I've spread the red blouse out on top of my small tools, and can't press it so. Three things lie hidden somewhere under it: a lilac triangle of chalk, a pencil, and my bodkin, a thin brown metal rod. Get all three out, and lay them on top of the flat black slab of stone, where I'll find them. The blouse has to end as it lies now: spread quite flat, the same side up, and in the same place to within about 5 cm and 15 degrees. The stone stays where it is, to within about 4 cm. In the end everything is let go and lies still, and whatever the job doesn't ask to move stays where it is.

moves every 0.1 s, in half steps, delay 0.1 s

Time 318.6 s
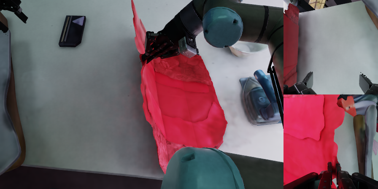C561 R500650364436576493424436492009 L401643392547586482412547497087

hold
hold
hold
hold
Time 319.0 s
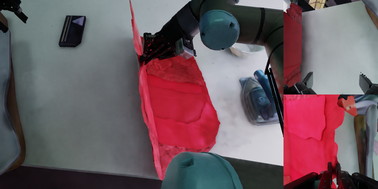C561 R499650364436577493424436492009 L401643392547586482412547497087

hold
R494508502500500498492
R474532508498498492492
R445566513495494484492
R415598517495492476492
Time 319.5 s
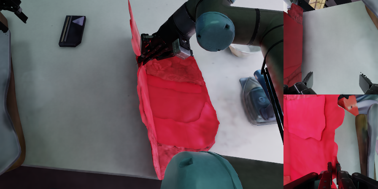C561 R495655365440579492421439492009 L401643392547586482412547497087

R391620517496492472492
R370636512500494470492
R354644501502496470492
R349642487506498472492
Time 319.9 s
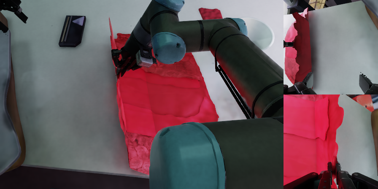C561 R472679368456589489412455489009 L401643392547586482412547497087

R354632475509500475492
R372614470509502481492
R400590470507502488492
R437556478506502492492
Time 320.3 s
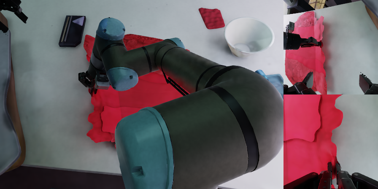C561 R450699363467594494407467487009 L401643392547586482412547497087

R471524492
R492506498
hold
hold
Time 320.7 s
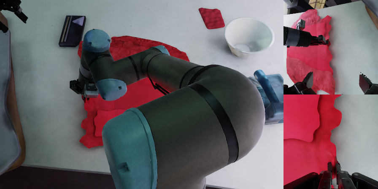C561 R445704361470595496406469487009 L401643392547586482412547497087

hold
R498512504502502494492
R498524504501504486492
R496532504503506480492
R498532502503508478492
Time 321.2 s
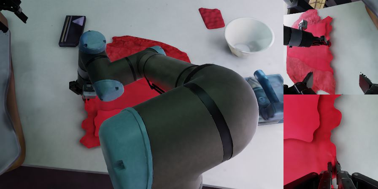C561 R444707362477597497403476489009 L401643392547586482412547497087

R498520502501506486521
R500508500500502494521
R500500500500500500521
R500500500500500500511
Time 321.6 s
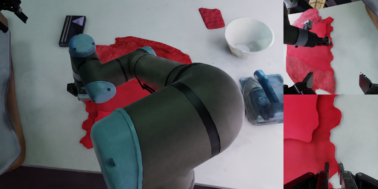C561 R444709362482598498402482491030 L401643392547586482412547497087

hold
hold
hold
hold
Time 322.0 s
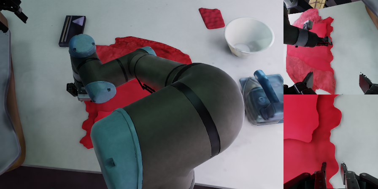C561 R444709362483598498402482491030 L401643392547586482412547497087

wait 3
R500476500
R500452500
R508430502500500502540
R516428503500500504540
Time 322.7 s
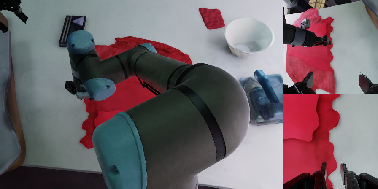C561 R444704362483598498402482491030 L401643392547586482412547497087

R534418504499500510540
R544412503499500514540
R554408503499500516531
R554410503499500516519
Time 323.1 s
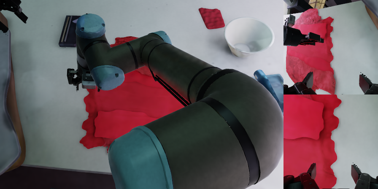C561 R452687363475597498404475491082 L401643392547586482412547497087

R556410505499500516506
R556412505499500516500
R536446502499500510500
R514478499
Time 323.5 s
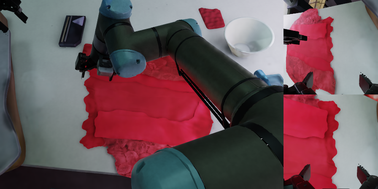C561 R461672364466594497406466492088 L401643392547586482412547497087

hold
hold
hold
hold
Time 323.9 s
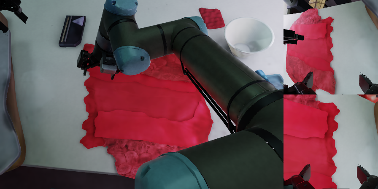C561 R461672364466594497407466492088 L401643392547586482412547497087

hold
hold
hold
hold
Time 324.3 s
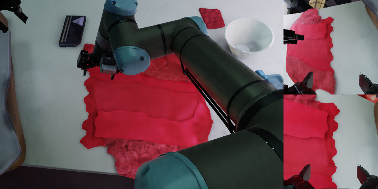C561 R461672363466594497406466492088 L401643392547586482412547497087

hold
hold
hold
hold
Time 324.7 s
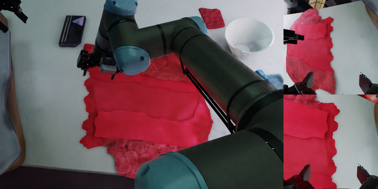C561 R461672363466594497407466492088 L401643392547586482412547497087

hold
hold
